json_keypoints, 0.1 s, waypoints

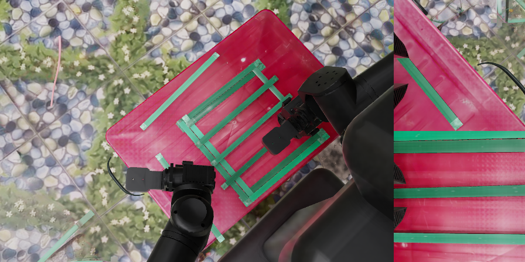R 217 -161 27, 7 0 -100, 100 -3 7, 28. L 278 143 59, 7 2 -100, 69 -73 3, 31. Camera 158 220 1230, 17 -16 -97, -68 -73 0
{"right": {"points": [209.0, -160.8, 146.7, 193.1, -160.3, 25.3, 240.8, -161.8, 28.5]}, "left": {"points": [269.9, 140.9, 179.0, 295.3, 124.3, 60.1, 260.3, 161.4, 58.4]}}

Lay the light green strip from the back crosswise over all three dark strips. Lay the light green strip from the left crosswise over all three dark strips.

{"right": {"points": [248.8, -154.1, 161.9, 234.0, -153.7, 40.4, 282.6, -154.8, 44.2]}, "left": {"points": [269.7, 140.4, 179.2, 295.5, 123.8, 60.2, 259.4, 161.3, 58.6]}}
